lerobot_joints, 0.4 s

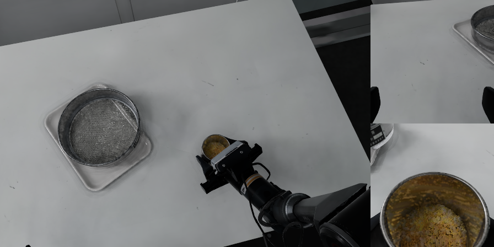R joints 22 101 -13 -4 -55 2, 310 -169 51, 81 33 -49, 38 -92 1, 74. L joints 5 2 0 -6 26 9, 172 300 129, 90 5 -42, 2 -100 -8, 100. Camera 114 -47 765, 37 -9 -93, -23 -97 0
{"right_j1.pos": 21.7, "right_j2.pos": 101.2, "right_j3.pos": -12.9, "right_j4.pos": -3.7, "right_j5.pos": -55.0, "right_j6.pos": 2.0, "right_grip.pos": 74, "left_j1.pos": 5.4, "left_j2.pos": 2.4, "left_j3.pos": 0.2, "left_j4.pos": -5.5, "left_j5.pos": 26.3, "left_j6.pos": 9.2, "left_grip.pos": 100}

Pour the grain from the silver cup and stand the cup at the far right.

{"right_j1.pos": 21.0, "right_j2.pos": 85.4, "right_j3.pos": -16.6, "right_j4.pos": -6.9, "right_j5.pos": -36.8, "right_j6.pos": 5.2, "right_grip.pos": 33, "left_j1.pos": 5.4, "left_j2.pos": 2.4, "left_j3.pos": 0.2, "left_j4.pos": -5.5, "left_j5.pos": 26.3, "left_j6.pos": 9.2, "left_grip.pos": 100}
